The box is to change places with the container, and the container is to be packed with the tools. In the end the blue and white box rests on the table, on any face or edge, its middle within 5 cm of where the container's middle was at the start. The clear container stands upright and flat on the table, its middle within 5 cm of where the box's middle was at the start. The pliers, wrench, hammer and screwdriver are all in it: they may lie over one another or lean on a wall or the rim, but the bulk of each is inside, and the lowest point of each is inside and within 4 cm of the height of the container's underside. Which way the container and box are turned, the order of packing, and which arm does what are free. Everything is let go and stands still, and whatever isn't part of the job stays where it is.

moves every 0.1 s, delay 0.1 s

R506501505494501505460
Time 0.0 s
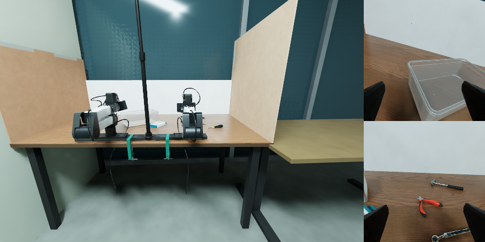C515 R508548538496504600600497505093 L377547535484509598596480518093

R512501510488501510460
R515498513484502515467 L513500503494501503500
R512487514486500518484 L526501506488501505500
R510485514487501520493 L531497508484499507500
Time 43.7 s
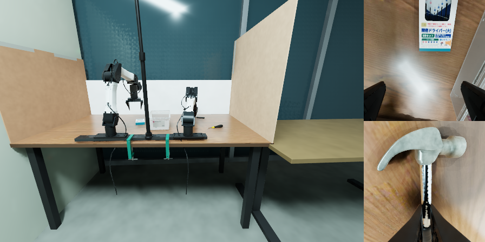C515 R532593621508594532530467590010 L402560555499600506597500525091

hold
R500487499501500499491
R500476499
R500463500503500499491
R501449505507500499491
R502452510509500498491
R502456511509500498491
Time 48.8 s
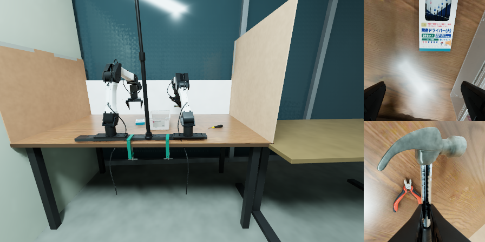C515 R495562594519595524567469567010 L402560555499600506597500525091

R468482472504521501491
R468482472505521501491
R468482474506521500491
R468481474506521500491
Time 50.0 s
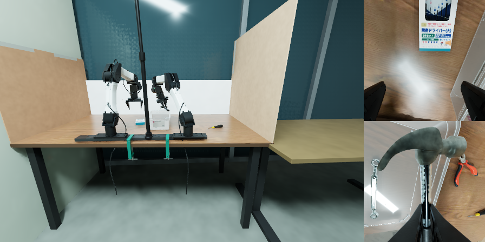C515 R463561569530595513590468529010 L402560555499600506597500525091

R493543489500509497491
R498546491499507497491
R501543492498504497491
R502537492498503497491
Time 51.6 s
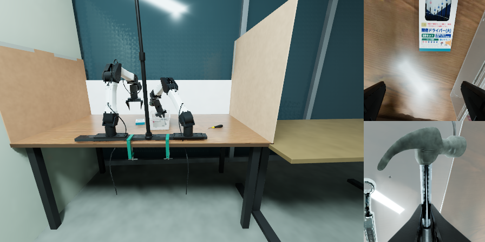C515 R461589567532594510592466520010 L402560555499600506597500525091

R501507493
R500506493
R500506493
R500506493
R500505495
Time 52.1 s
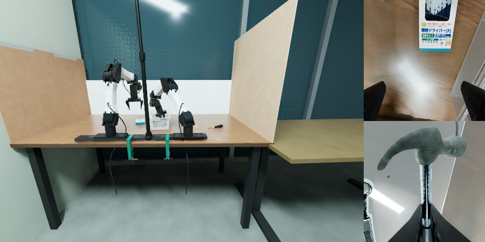C515 R461590567533594509592466520010 L402560555499600506597500525091

R500504497
R500502498
hold
hold
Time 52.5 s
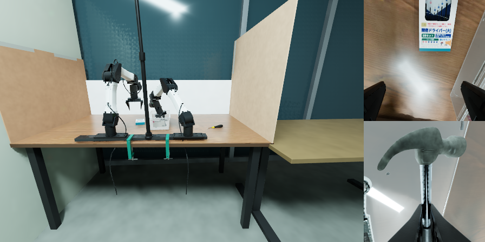C515 R461591566534594509592465520010 L402560555499600506597500525091

hold
hold
R500499501500500499515
R500499501500500499515
R500500502501500500511
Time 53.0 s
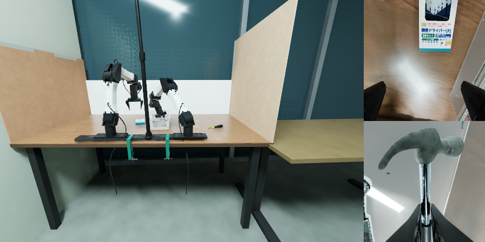C515 R461591565534594509592465520018 L402560555499600506597500525091

R499500502
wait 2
R497483505503498502500
R494466509505497505500
R493453509506496507500
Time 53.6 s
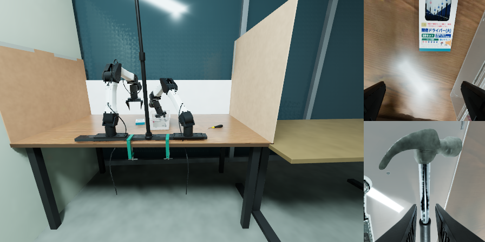C515 R461591566534594509592465520023 L402560555499600506597500525091

R494442509506494508500
R496438506505493509500
R497441504503492509500
R498446502501492508500
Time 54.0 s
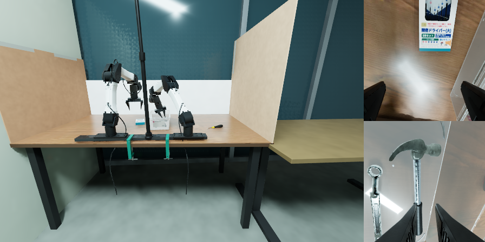C515 R460579566531594512591467524023 L402560555499600506597500525091

R498449501501492508500
R499449502501493509500
R501447503502493509500
R506444507503493510500
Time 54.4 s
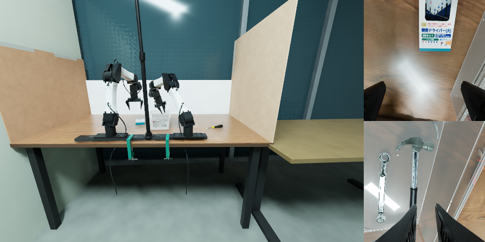C515 R460568565528595511590470531023 L402560555499600506597500525091

R510443509503492510500
R519446513504491511533
R524451515504490511533
R532460516503490509515
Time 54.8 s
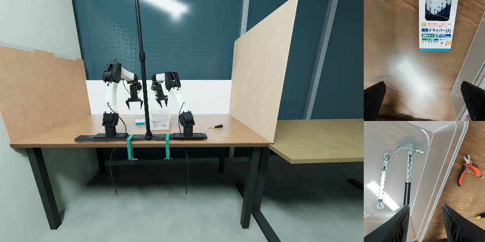C515 R463556568522597513589474537048 L402560555499600506597500525091

R535466517503490508500
R536474516502490507500
R537477516501490507500
R537478517501490507500
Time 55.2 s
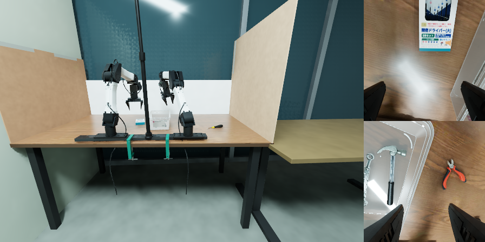C515 R475551575518597513588478542056 L402560555499600506597500525091

R537480518502489507500
R536487517500489506500
R536493516499489505500
R534501518498489505500
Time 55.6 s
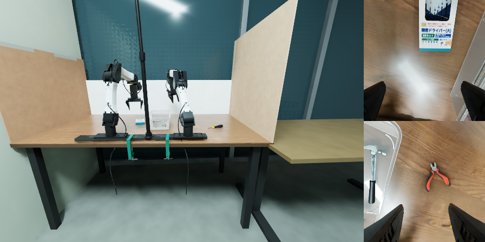C515 R488547581514598516586480548056 L402560555499600506597500525091

R533512517497488505500
R528522514495488506500
R523527511494488507500
R515537505492488507500
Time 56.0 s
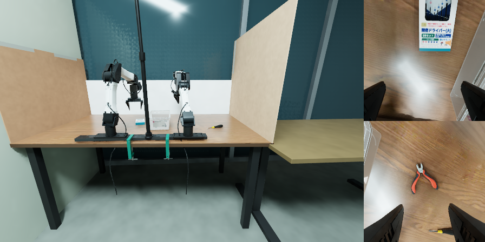C515 R499550587511598514582483554056 L402560555499600506597500525091

R509544502491488507500
R503543498492490507500
R501537497493492507500
R500530496494494506500
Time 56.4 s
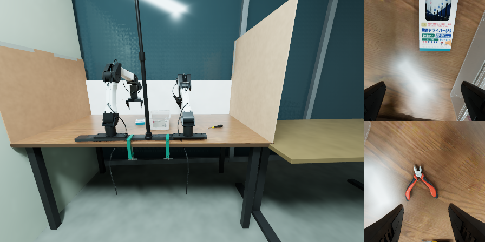C515 R502563589506599508577490563056 L402560555499600506597500525091

R501519496496496506500
R501517496496496505500
R502516497497497505500
R502517498497497505500
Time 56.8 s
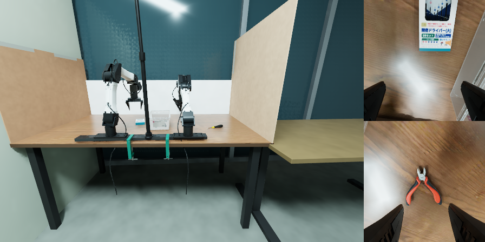C515 R501569588504600505575493566056 L402560555499600506597500525091

R502516496496498505500
R502515496496498505500
R502514497497498505500
R502514497497498505500
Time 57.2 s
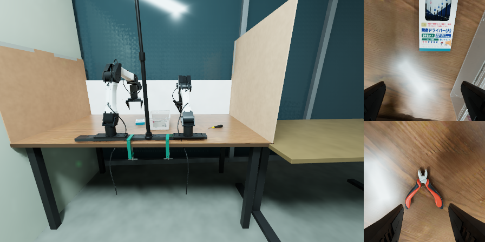C515 R501573588503600504573495568056 L402560555499600506597500525091

R502513497497499505500
R502511497497499504500
R502508497498499504500
R502506497498499504500
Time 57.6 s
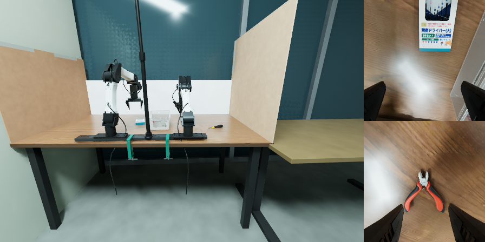C515 R501575588503600503573496569056 L402560555499600506597500525091

R502504497498500504500
R502504497498500504500
R502504497498500504500
R502504497498500504500
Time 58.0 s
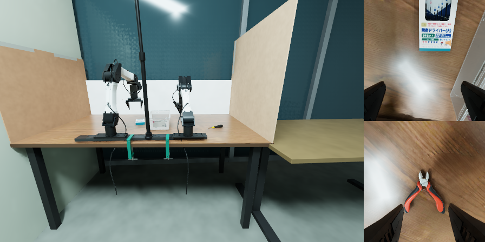C515 R501576588502600502572497569056 L402560555499600506597500525091

R501503498
R499502498
hold
hold
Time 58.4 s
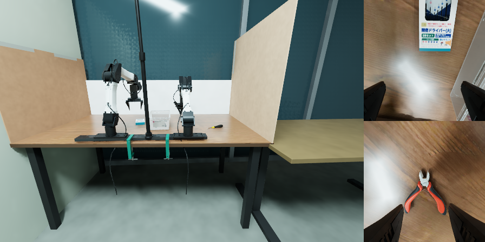C515 R502577587499600501573500569056 L402560555499600506597500525091

hold
hold
R500511498501501499500
R500522496500502499500
R500525494
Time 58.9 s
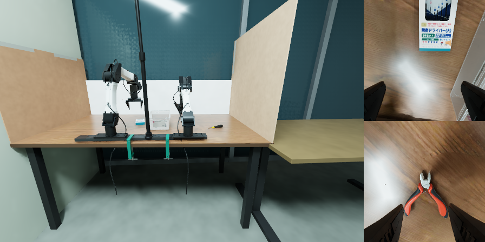C515 R502580587498600500573501569056 L402560555499600506597500525091

R500518498
R500514500502502499500
R500506501502502499500
R500505501502502499500
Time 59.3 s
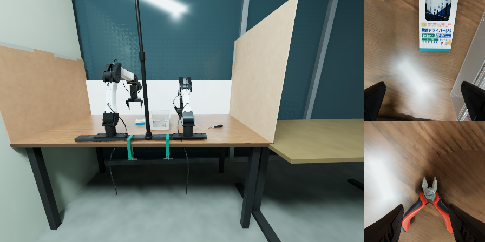C515 R502589585498600499573502569056 L402560555499600506597500525091

R500505502502502499500
R500505502
R500505502
R500506502
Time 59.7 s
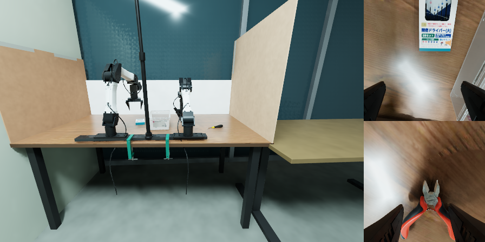C515 R502591585498600500573501569056 L402560555499600506597500525091

R500508501
R500509501
R500507501
R500504501
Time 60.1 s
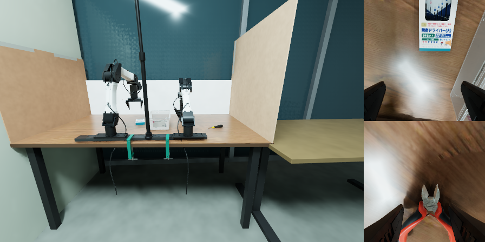C515 R502593585498600501573501569056 L402560555499600506597500525091

R500502501
R500502501
R500502501
R500502501
R500502501
R500502501
R500502501
R500502501
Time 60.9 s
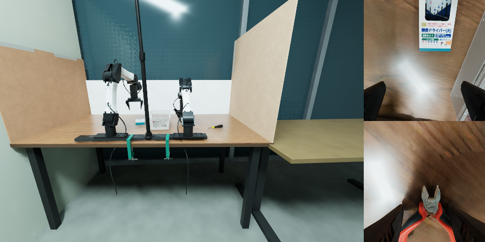C515 R502594585498600500573501568056 L402560555499600506597500525091

R500502501
R501502501
R501502501
R501502501
R501502501500501499460
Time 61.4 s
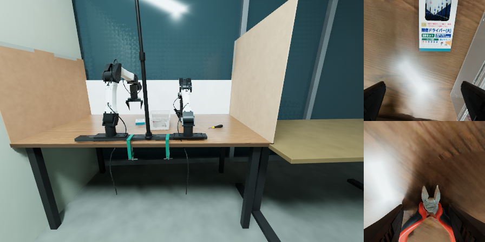C515 R502594585498600501573501568056 L402560555499600506597500525091

R501502501500501499460
R500502499500501500460
R500502499500500500460
R500502499499500500460
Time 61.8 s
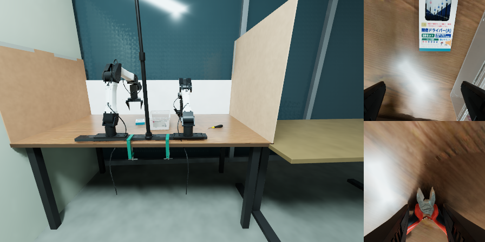C515 R502594586499600501574500567042 L402560555499600506597500525091

R500490499
R500479499
R500466502
R500454510504500500490
R499460514507500500490
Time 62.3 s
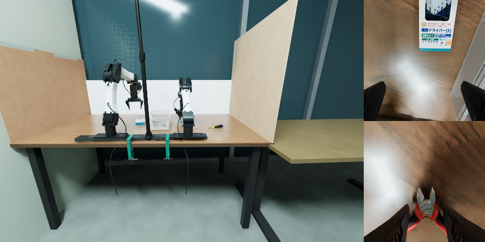C515 R502591583499600495574504567041 L402560555499600506597500525091

R499470514508500500490
R500477510507500500490
R500477510507500500490
R500477510507500500490
R500477510507500500490
R501478510506499500490
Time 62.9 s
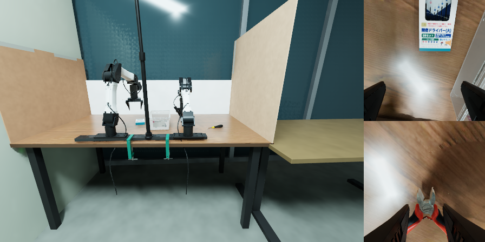C515 R502588584499600496575503567041 L402560555499600506597500525091

R501480508506499500490
R500484505504499500490
R500491502
hold
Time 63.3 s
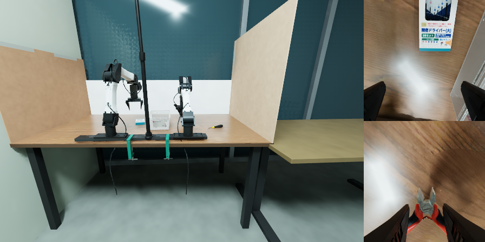C515 R502582586499600502575500567041 L402560555499600506597500525091

R500502499
R500503499
R500502499
R500502500
R500502500
R500502500
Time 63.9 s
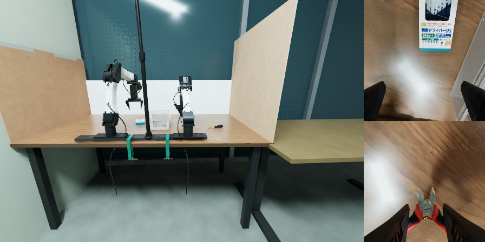C515 R502581586499600502574500567041 L402560555499600506597500525091

R500503499
R500503499
R500503499
R500490499500503500490
R500476499500505500490
R497464500501508500490
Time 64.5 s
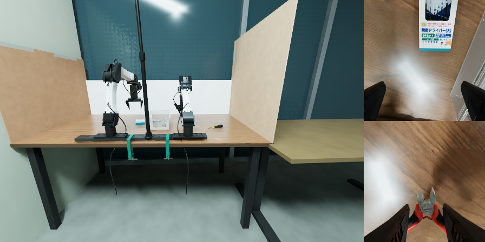C515 R502580585499600500574501567041 L402560555499600506597500525091

R494459501503510500490
R488461496503513500490
R482462491503514500490
R473466485503515500490
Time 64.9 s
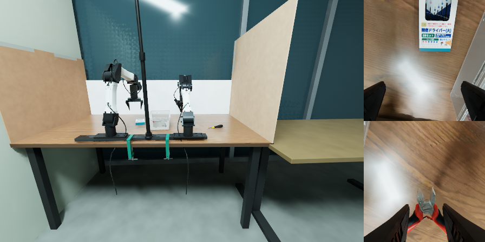C515 R501569584499600498580502560041 L402560555499600506597500525091

R467469483504515500490
R465478478503515500490
R465489472501516500490
R466498469499516500490
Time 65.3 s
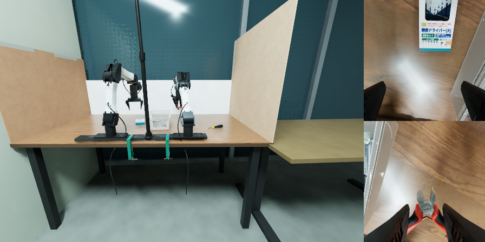C515 R492560579500600502586499551041 L402560555499600506597500525091

R466500470499516500490
R466500470500516501490
R466499471500516501490
R466499470500516501490
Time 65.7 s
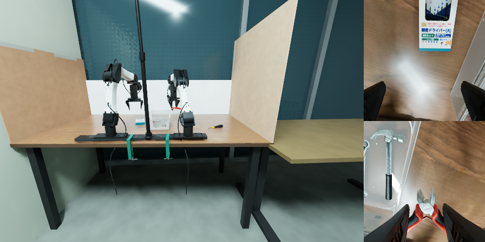C515 R481560569501600501592499540041 L402560555499600506597500525091

R466499471500516500490
R466501470500516500490
R467501470500517500490
R468505470500517501490
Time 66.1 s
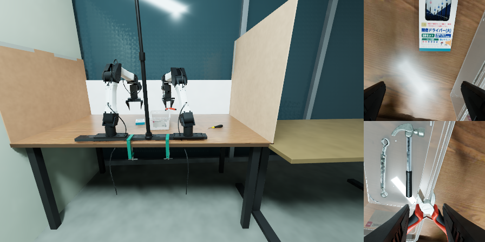C515 R470560561501600502596498529041 L402560555499600506597500525091

R469509471500517501490
R472517473499515501490
R475524474499514500490
R482532478498512500490
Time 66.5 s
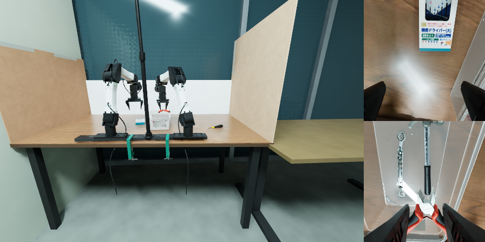C515 R460563553501600503598498518041 L402560555499600506597500525091

R487536481498510500490
R494536486498508500490
R498533488498506499490
R500530490497504499490
